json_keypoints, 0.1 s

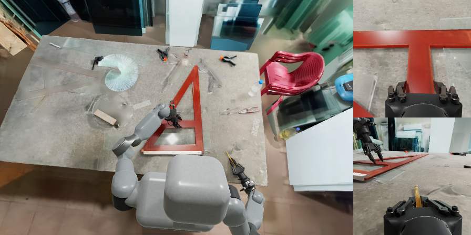R 280 -385 8, 84 48 -25, 49 -87 1, 14. L 520 -5 18, 4 -50 -86, -100 -10 1, 65. Camera 21 17 1404, 37 1 -93, 8 -100 2
{"right": {"points": [178.7, -442.1, 37.8, 271.6, -370.4, 7.8, 288.2, -399.7, 7.9]}, "left": {"points": [514.2, 55.0, 121.3, 477.5, -9.4, 17.9, 561.7, -1.0, 17.4]}}

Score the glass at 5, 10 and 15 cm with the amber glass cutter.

{"right": {"points": [178.3, -441.5, 35.7, 274.6, -376.1, 4.8, 284.3, -393.5, 4.8]}, "left": {"points": [523.2, 54.0, 124.5, 509.2, -8.0, 20.4, 552.4, -2.7, 20.5]}}
